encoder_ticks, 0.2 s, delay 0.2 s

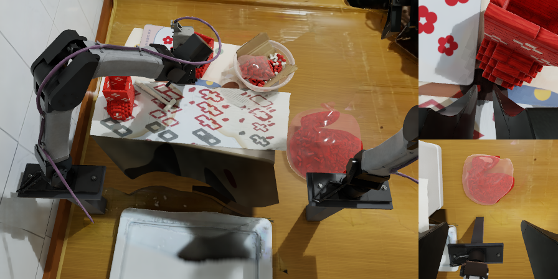R joints -10 86 111 -86 -5 -9, 281 -442 305, 48 -1 -88, 0 -100 1, 87. L joints -52 117 77 -19 -34 -44, 344 80 32, 71 1 -71, 2 -100 1, 18. Camera -252 -9 868, 41 1 -91, 3 -100 1
1931,3025,3306,1068,1995,1941,87,1452,3379,2928,1830,1657,1548,18

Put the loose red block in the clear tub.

1931,3025,3306,1068,1995,1941,87,1459,3383,2907,1846,1663,1564,18
